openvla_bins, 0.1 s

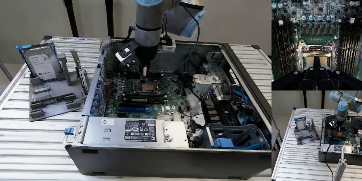R 27 -38 620, -4 68 73, 2 -73 69, 0. Camera 477, 5 -69 -72

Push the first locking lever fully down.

121 123 124 136 128 128 0
